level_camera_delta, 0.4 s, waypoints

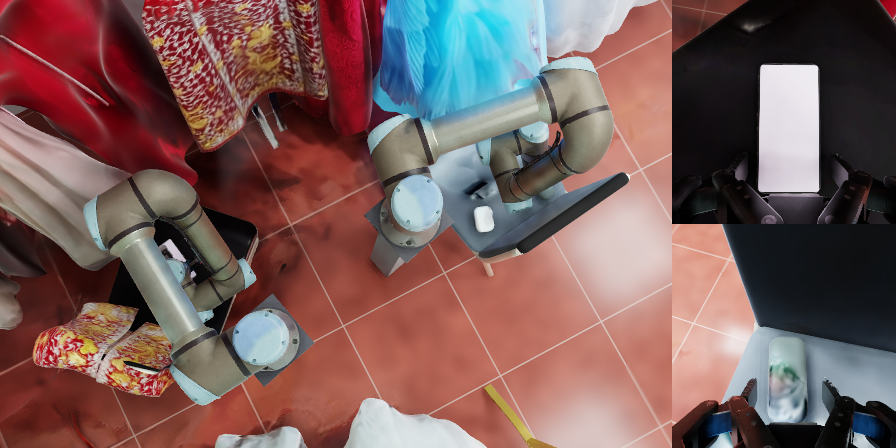R 599 2419 534, 24 94 -24, -70 0 -72, 73. L -459 2457 254, -8 99 11, 79 0 61, 88. Camera 2888, 0 99 16, 100 0 0

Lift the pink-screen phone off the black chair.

R493466509500500500515 L500505500500500500500
